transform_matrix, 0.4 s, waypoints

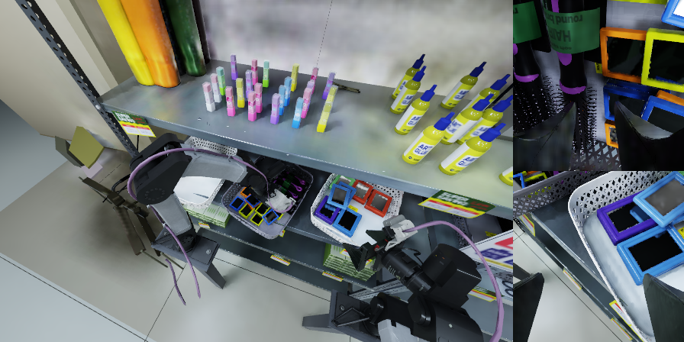R 162 -208 142, 66 67 -34, 71 -71 -1, 87. L 283 123 32, 30 -24 -92, -87 33 -37, 33. Camera -120 1 700, 58 22 -79, 35 -94 0
right matrix: 0.247 0.707 0.663 0.162 0.234 -0.707 0.667 -0.208 0.940 -0.010 -0.340 0.142; gripper: 0.087
left matrix: -0.388 -0.871 0.301 0.283 -0.915 0.325 -0.238 0.123 0.110 -0.367 -0.924 0.032; gripper: 0.033

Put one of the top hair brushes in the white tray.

right matrix: 0.249 0.707 0.662 0.162 0.234 -0.707 0.667 -0.208 0.940 -0.012 -0.342 0.142
left matrix: -0.401 -0.854 0.333 0.291 -0.909 0.325 -0.261 0.112 0.115 -0.407 -0.906 0.044; gripper: 0.031
